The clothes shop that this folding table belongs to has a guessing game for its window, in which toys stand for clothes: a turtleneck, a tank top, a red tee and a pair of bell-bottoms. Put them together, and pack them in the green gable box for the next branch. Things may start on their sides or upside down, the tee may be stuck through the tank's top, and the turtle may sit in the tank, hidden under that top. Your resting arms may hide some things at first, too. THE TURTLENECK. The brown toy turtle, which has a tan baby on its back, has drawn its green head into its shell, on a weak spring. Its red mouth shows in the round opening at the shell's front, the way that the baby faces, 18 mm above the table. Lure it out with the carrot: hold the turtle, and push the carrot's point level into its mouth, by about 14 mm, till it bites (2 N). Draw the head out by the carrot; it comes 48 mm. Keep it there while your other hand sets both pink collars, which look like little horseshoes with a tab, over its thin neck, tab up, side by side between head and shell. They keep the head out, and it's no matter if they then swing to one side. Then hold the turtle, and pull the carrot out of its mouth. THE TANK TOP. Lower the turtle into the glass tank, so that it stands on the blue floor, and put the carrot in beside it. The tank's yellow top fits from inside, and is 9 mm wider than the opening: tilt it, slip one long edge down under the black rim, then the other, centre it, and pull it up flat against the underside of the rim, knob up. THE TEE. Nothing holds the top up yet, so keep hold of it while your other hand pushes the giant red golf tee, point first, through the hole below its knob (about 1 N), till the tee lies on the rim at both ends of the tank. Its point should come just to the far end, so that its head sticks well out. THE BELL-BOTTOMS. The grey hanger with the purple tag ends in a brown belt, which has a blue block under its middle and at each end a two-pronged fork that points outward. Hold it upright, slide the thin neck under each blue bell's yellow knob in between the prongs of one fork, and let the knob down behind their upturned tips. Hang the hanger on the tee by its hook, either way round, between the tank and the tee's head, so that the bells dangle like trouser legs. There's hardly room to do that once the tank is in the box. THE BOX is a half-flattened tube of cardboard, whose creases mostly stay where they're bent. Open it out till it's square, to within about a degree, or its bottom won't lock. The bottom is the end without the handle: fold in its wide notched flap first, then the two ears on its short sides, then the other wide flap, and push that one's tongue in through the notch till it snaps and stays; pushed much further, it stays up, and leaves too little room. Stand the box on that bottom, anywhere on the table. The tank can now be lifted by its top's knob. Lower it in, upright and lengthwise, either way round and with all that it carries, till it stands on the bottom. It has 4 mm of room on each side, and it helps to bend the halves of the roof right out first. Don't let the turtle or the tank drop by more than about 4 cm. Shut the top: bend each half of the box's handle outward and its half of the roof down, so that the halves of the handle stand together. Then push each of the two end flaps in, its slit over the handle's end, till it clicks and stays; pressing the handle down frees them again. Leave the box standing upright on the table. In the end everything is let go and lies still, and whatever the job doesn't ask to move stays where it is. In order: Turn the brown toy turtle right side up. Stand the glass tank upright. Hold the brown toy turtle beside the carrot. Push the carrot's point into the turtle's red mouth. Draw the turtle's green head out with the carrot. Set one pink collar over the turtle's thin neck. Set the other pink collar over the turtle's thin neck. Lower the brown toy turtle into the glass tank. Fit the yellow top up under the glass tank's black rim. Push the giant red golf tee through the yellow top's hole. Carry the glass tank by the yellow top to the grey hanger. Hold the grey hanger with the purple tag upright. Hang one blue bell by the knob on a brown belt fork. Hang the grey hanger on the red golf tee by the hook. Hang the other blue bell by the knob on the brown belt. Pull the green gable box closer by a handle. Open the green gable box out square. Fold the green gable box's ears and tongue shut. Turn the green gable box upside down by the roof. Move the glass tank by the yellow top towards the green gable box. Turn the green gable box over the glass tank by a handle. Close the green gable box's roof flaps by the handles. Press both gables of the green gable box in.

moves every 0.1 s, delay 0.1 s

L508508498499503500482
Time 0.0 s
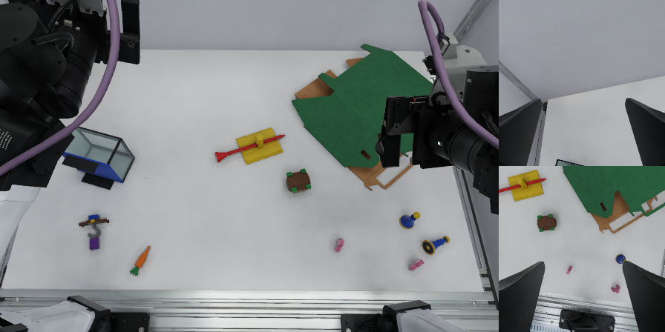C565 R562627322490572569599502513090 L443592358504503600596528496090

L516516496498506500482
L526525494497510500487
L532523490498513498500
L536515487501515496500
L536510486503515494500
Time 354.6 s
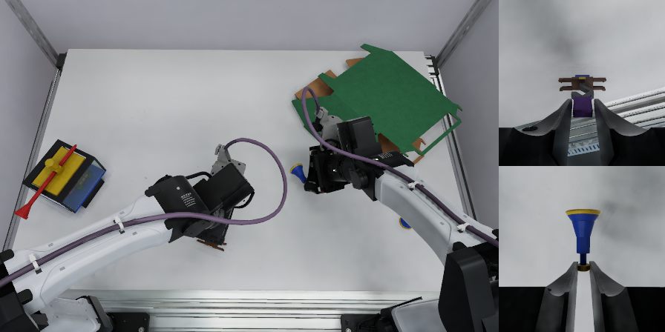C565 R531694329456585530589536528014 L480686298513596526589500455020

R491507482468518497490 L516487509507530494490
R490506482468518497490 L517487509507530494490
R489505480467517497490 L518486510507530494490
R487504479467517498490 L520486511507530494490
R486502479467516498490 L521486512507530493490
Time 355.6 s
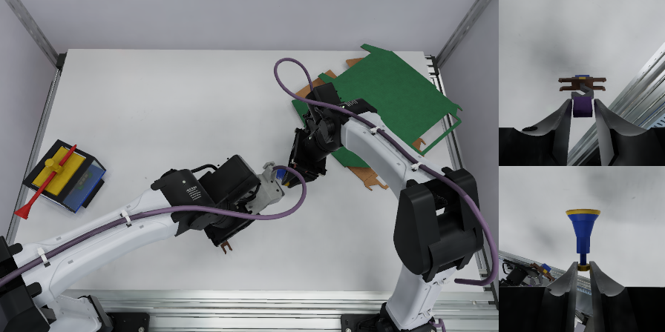C565 R519692330458591495588539473014 L487685299530595511543497410020

R484497476465516499490 L518487509505530494490
R484496476465515499490 L518486509505530495490
R484495476464515499490 L517487509504530495490
R483495477464515499490 L516487508504530495490
R483494477464515499490 L515488507504530495490
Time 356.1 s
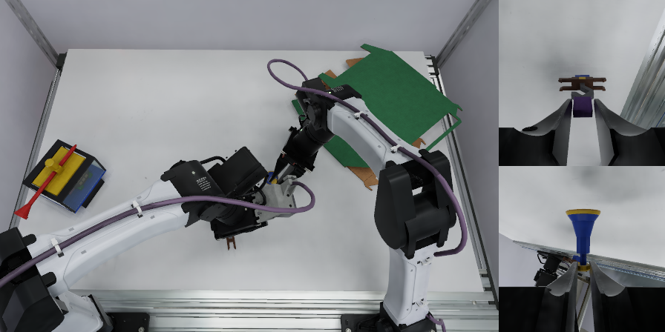C565 R512691331452585478580531448014 L491684300534594500510496401020

R483493476464515499490 L515488506504530495490
R483492476464515499490 L515488505503530495490
R483492477464515499490 L514488505503529495490
R484495472468512498490 L512489504503524496490
R486499468473509497490 L509490503502519496490
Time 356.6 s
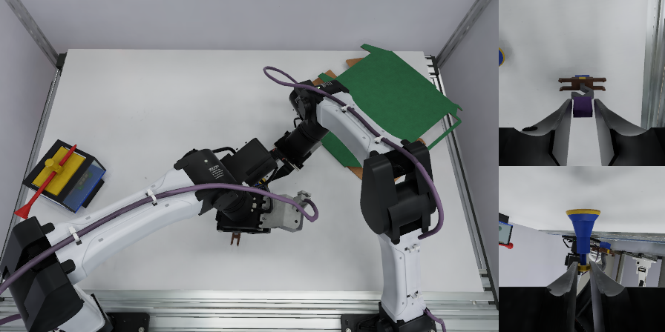C565 R505690329445575463569516429014 L495683301534593489478496403020

R488500465478506497490 L508490503502514496490
R493502466481505497490 L507490503502510496490
R496502469485503497490 L506490503502507496490
R498499475489503498490 L506490503502504496490
R499495477492502498490 L506490504502502496490
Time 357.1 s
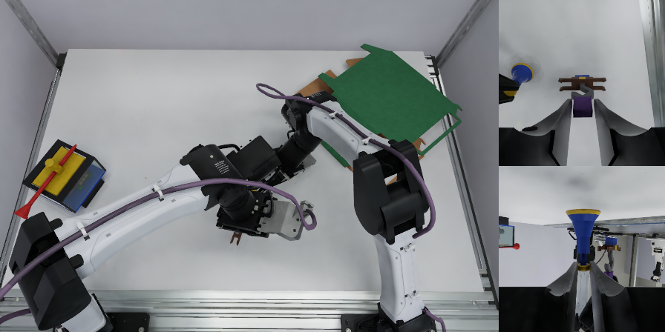C565 R501693324444570457565505424014 L495683301533593484466496406020

R499494475493501498490 L507490504502501496490
R499493475493501498490 L507490504502501496490
R498493475493500498490 L507490504502501496490
R500494478493500498490 L507490504503501496490
R501493480493500498490 L507490505503501496490
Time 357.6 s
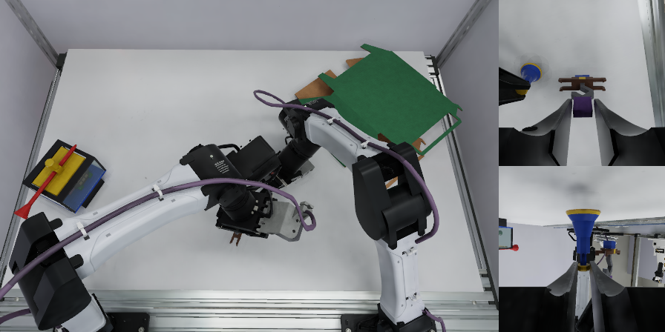C565 R499694321444571457565506424014 L495683301533593484466496406020

R503493482492501498490 L507490505503501496490
R504492482492501498490 L507490505502501496490
R504491482492501498490 L507490505502501496490
R504491481492500498490 L507490504502501496490
R504491482492500498490 L507491504502500496490
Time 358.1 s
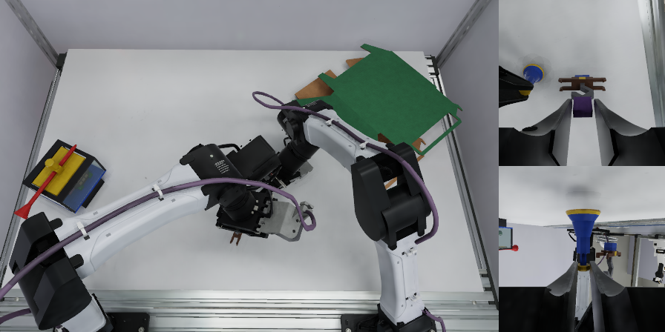C565 R499694321443570457565506424014 L495682301533593484465496406020

R504491482492500498490 L506491504502500496490
R504491482492500498490 L506491504502500496490
R504491482492500498490 L506491504502500496490
R504491482492500498490 L506491504502500496490
R504492482493500498490 L506491504502500496490
R504494484493500497490 L506491504502500496490
R503497489494500498490 L506492504502500497490
R503499493495500498490 L505493503502500497490
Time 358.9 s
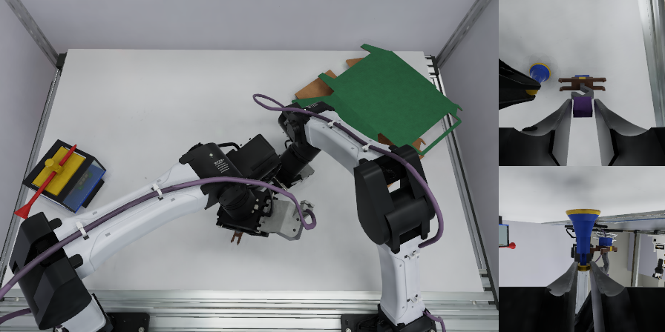C565 R500692318443569455565504424014 L496682301534593484465497406020

R503500494496500498490 L504495502502501498490
R503500494496500498490 L503496501
R502500495496500498490 L503496501
R502500495496500498490 L503496502
R502500495496500498490 L503496502
R503500495496500498490 L502496501
R502500495496500498490 L502497501
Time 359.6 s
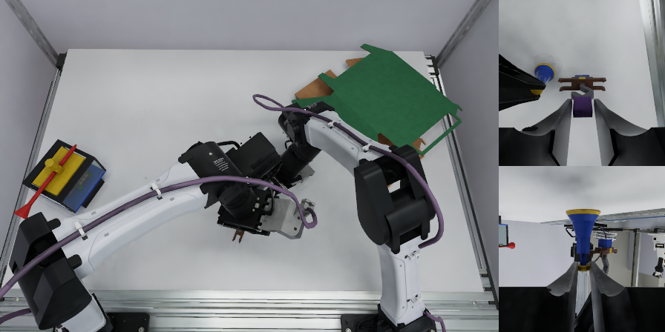C565 R500692317444569454565503424014 L496681302535593485465498406020

R502500496497500498490 L502498501
R502501497497500498490 L502498501
R501501497 L501498501
R501501497 L501498500
R501501497 L501498500
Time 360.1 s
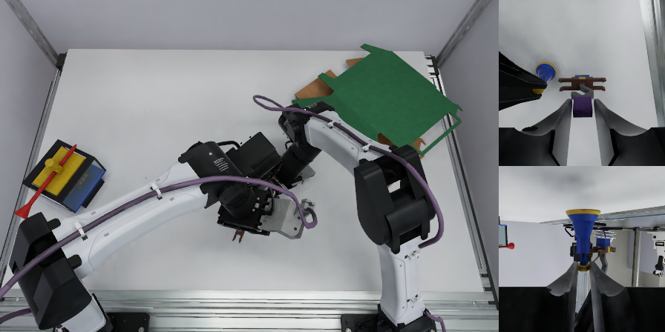C565 R500692317444569454565502424014 L496681302535593485465498406020

R501501498 L502498501
R501501498 L501498501
R501501498 L502497500
R501501498 L501498500
R501501498 L501498501
R501501498 L501498500
L502498500
L501498500
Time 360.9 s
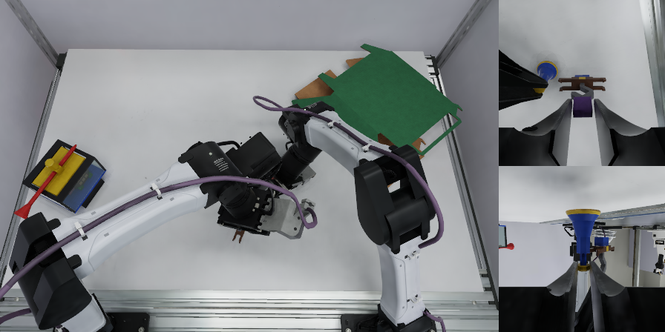C565 R500692316444568453565500424014 L496681302535593485465498406020

L501498501
L502498500
L502497500
L501498500
L501498501
R500502501 L501498500
R500502501 L502498501
R498502499 L501498500
R496503497 L501498501
R496503496 L501498500
R496503495 L501498500
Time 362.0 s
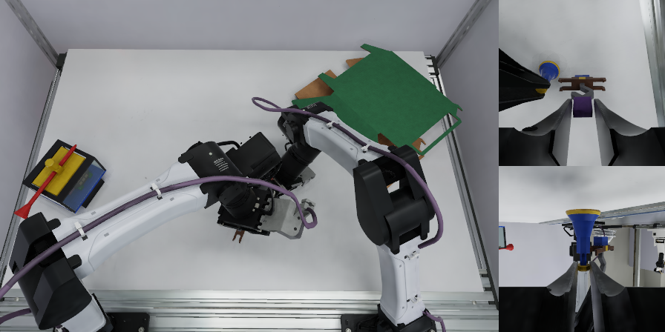C565 R499692315445568452565498424014 L496681302535593485465498406020

R496504495 L501498500
R497504496 L501498500
R498502498 L501498500
R498500500503501502490 L501498500
R499500501503501502490 L501498501
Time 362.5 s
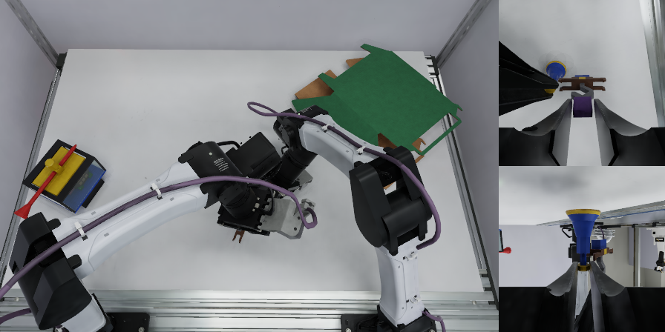C565 R498693313446568451565496424014 L496681302535593485465498406020

R500499501503501502490 L501498501
R500498502503500502490 L501498501
R500497502503500502490 L501498501
R500497501503500502490 L501498501
R500497501503500502490 L501498501
R500497501503500502490 L501498501
R500497501503500502490 L501498501
R500497502503500502490 L501498501
R500498501503500502490 L500498501
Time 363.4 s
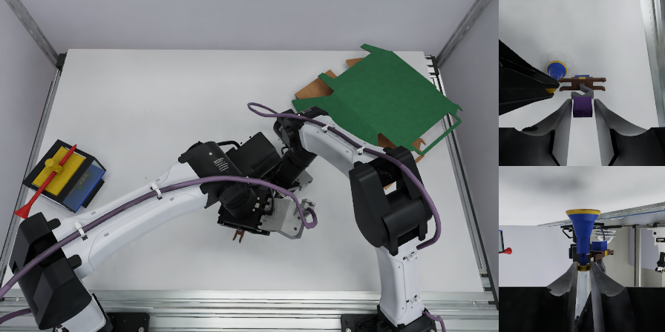C565 R498693314446568451565497424014 L497681302535592485465498406020

L500498501
hold
hold
hold
hold
